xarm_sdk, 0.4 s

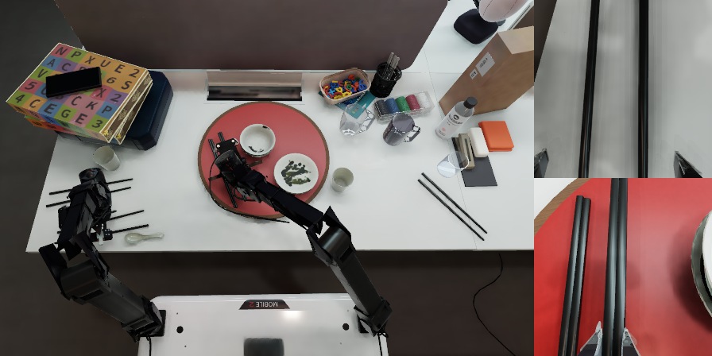R 465 93 61, 65 23 -72, 35 -94 1, 12. L 277 493 41, -10 41 -91, 97 25 0, 73. Camera 3 1 1024, 39 -2 -92, -2 -100 1
right.set_servo_cartesian([465.4, 92.6, 61.4, 179.3, -44.1, 20.7])
right.set_gripper_position(113)
left.set_servo_cartesian([277.3, 492.8, 40.6, 179.8, -24.8, 104.4])
left.set_gripper_position(708)

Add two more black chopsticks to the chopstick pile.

right.set_servo_cartesian([469.0, 97.3, 33.1, 179.7, -45.3, 19.4])
right.set_gripper_position(0)
left.set_servo_cartesian([276.3, 492.1, 39.1, 180.1, -24.6, 104.2])
left.set_gripper_position(710)
